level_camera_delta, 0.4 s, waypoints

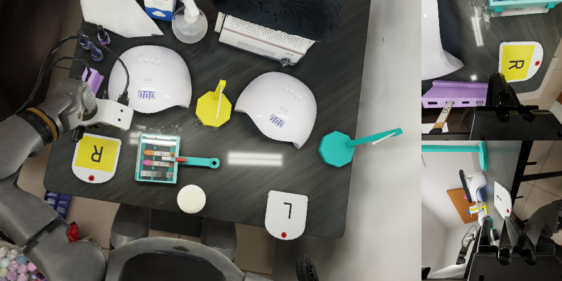R 299 803 -164, -14 32 94, -6 94 -33, 26. L -164 811 135, 6 98 -16, -17 -15 -97, 1. Camera 859, 11 99 13, 99 -11 0

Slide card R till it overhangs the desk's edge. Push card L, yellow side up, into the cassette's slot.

R504500499502502498499 L500499501500501499501
